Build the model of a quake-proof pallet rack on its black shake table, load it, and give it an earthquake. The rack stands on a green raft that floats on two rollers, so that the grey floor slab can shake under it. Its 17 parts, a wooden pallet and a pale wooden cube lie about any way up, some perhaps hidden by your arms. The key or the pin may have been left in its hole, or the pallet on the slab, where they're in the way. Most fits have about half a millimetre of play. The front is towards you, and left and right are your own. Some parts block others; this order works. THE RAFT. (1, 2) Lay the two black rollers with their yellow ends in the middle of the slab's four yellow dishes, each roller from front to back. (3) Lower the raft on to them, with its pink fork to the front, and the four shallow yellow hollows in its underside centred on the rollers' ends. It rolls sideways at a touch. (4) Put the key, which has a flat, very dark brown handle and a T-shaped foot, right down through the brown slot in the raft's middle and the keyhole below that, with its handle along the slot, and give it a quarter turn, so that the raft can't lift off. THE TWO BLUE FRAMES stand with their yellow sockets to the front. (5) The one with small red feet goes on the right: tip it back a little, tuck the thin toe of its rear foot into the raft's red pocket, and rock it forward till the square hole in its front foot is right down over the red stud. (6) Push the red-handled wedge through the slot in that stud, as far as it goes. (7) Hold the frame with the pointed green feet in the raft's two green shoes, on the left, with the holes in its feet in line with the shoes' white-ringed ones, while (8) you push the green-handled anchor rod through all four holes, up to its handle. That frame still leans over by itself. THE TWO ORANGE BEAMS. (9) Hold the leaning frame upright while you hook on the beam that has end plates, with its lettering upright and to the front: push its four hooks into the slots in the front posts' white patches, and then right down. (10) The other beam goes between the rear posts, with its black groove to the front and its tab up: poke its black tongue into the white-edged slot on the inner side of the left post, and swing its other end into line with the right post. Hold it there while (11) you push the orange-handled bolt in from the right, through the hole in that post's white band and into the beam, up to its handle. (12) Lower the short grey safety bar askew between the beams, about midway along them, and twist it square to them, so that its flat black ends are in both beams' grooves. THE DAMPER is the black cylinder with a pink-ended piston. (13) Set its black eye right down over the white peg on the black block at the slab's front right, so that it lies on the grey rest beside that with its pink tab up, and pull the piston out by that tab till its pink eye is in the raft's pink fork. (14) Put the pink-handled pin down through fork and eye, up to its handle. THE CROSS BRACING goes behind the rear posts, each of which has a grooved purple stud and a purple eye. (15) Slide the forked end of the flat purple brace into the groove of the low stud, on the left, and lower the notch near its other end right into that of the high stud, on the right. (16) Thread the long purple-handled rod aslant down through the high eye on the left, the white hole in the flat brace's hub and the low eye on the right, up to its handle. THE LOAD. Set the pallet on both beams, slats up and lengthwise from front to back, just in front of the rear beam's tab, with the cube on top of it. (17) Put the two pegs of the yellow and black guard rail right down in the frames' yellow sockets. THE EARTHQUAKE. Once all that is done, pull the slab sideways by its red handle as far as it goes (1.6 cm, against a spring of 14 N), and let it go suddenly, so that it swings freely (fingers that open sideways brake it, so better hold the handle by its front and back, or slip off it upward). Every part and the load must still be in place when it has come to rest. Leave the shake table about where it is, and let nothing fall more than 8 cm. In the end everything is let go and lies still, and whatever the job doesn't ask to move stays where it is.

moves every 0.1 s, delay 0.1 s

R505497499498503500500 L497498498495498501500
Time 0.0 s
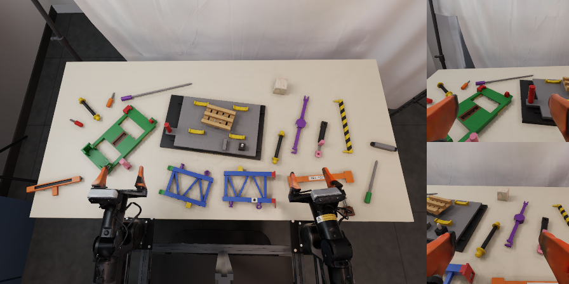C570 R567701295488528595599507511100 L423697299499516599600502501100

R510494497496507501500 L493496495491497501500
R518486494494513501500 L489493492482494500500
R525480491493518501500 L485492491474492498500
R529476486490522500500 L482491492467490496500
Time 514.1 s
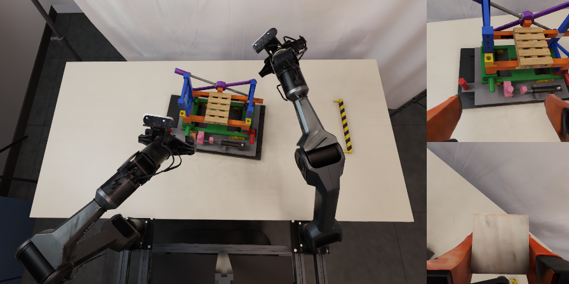C570 R548683391516573566571445544047 L465683320521574564597491478091

R467464470498470464490 L456484478516503497500
R465472469498470463490 L462484479517503499500
R464478468497470462490 L468484480518503501500
R464486468496470460490 L477486481516503502500
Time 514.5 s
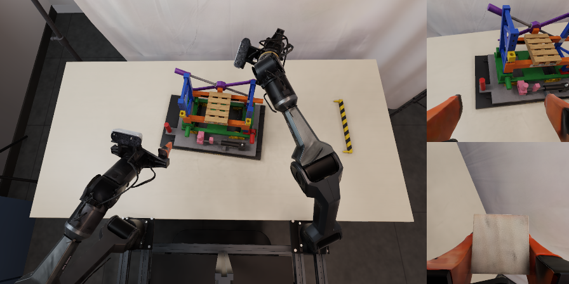C570 R536671383517567572526426562048 L449679312525563574596493474091

R464490468496470459490 L482488483514502502500
R462496470497470459490 L487493488511501503500
R461500472498469459490 L490496492508501502500
R461507472499470459490 L495499497505500501500
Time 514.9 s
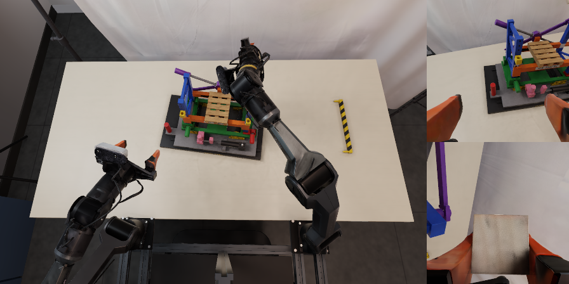C570 R522669374519561577470429564048 L442675307524553581596499472091

R461511472499470459490 L498498499503501501500
R461518473499471459490 L501498500
R462522474499471459490 L501497500
R466528476499473461490 L502497500
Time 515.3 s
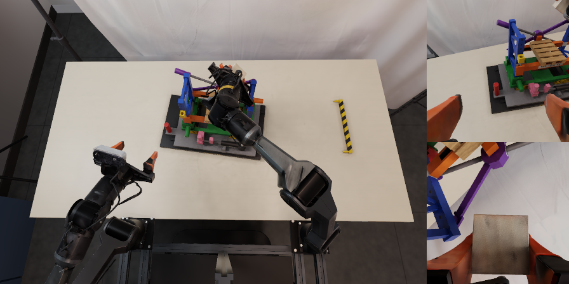C570 R510673366518556581428452550048 L441676306523552582596502472091

R468532477499475463490 L502497500
R474533481499479469490 L501497500
R479534484499482473490 L501498500
R488533489500489482490
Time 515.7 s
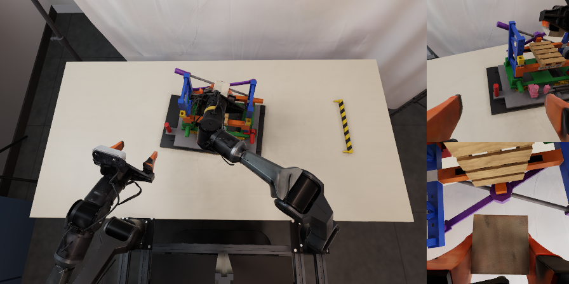C570 R498684358514550585403489522048 L441675306523551583596502472091

R494532494500494489490
R499527498500498495490
R502522501500500499490
R502513501
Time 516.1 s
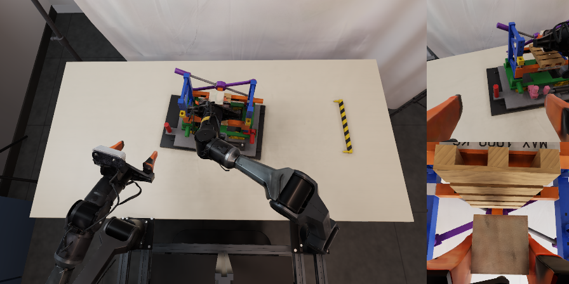C570 R496693356512550586401500514048 L441675307524551583596502472091

R502507500
R504503500
R504503500
R504503500
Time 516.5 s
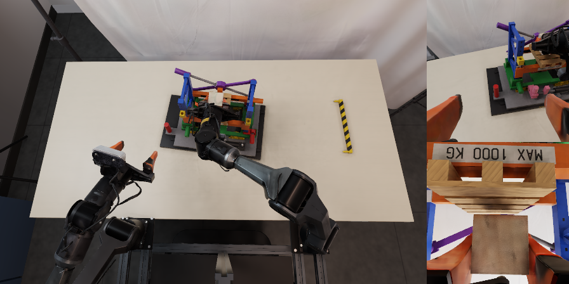C570 R495695356511550586401499514048 L441675307524551583596502472091

R504503500
R504503500
R503502500
R502501500
hold
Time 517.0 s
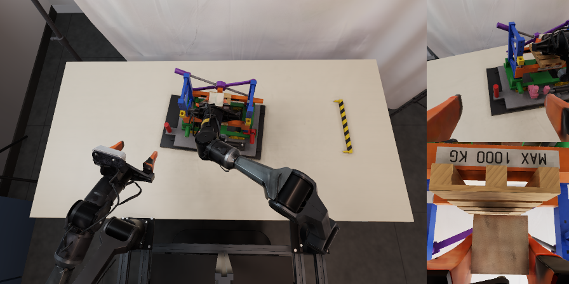C570 R496696356512549586401500514048 L441675306524551583596502472091

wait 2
R503502500499502500490
R504505500498502500490
R505507500497502500490
R503506499
R500505498498500500490
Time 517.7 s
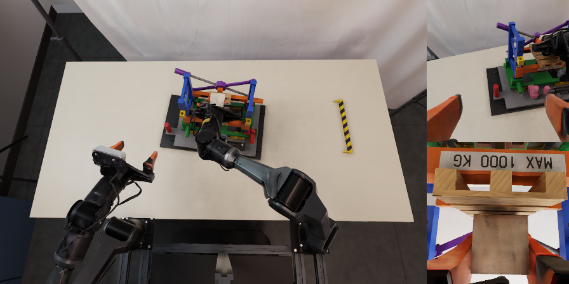C570 R497697356514550585401500515048 L441675306524551583596502472091

R499503498
R499503498
R499503498
R499502498
R499502498
R499502498
R499502498
R498501498
R498501499
R498501499
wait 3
R500500499
R501499500
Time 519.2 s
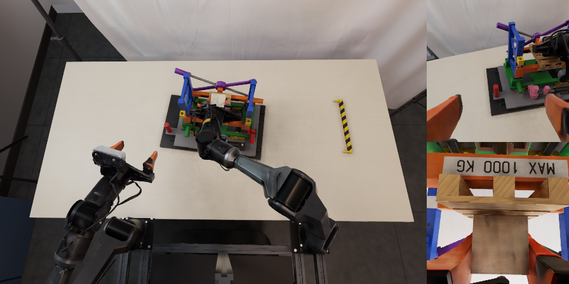C570 R497698356514551585401501516048 L441675306524551583596502472091

R501499500500500500514
R500499500500500500514
R500499500500500500511
hold
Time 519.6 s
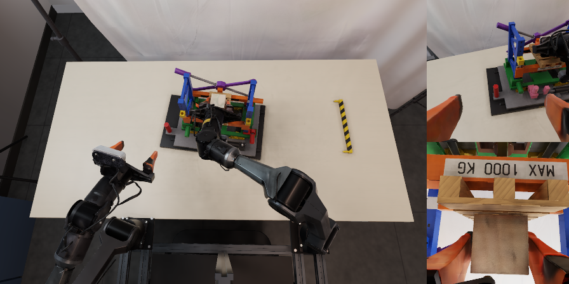C570 R497698356514552584401501515059 L441675306524551583596502472091

R500498501
R500498501
R500498501
R500498501
R500498501
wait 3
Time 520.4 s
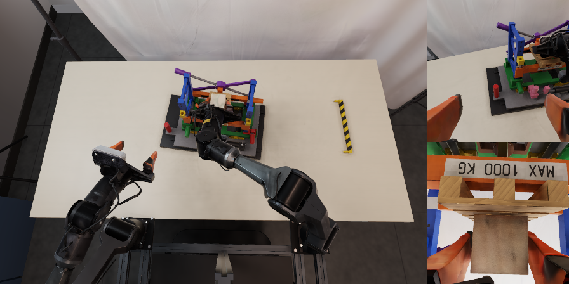C570 R497698356514552585401502515060 L441675306524551583596502472091

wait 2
R498494491
R496488483501500502500
R496483474
R497480468
R503475474500503505483
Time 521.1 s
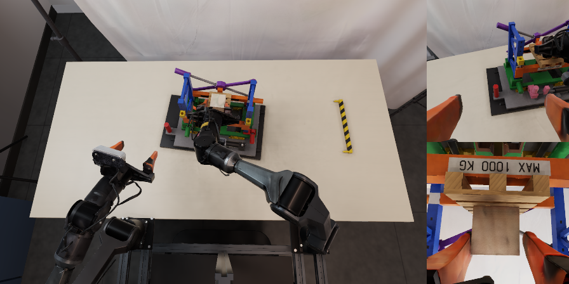C570 R495694351512550586401501514060 L441675306524551583596502472091

R508471482500507510483
R523465495500513517491
R534460504501518522500
R546460511500523527500
